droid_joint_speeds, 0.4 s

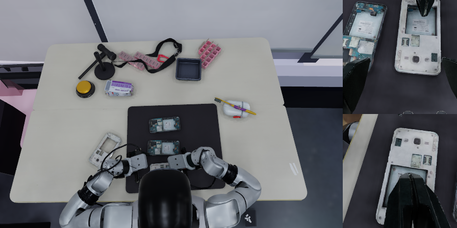R joints -29 -43 37 -39 7 50 63, 162 -11 46, -15 68 -72, 98 21 -1, 0. L joints -4 60 -11 -44 -21 40 -53, 177 75 58, 11 -72 -68, -99 -13 -2, 80. Camera -1 -19 989, 38 0 -92, -5 -100 -2

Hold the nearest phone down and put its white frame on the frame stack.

[0.00, 0.00, 0.00, 0.00, 0.00, 0.00, 0.00, 1.00, -0.10, -0.08, -0.22, 0.10, 0.13, -0.08, -0.01, 0.01]
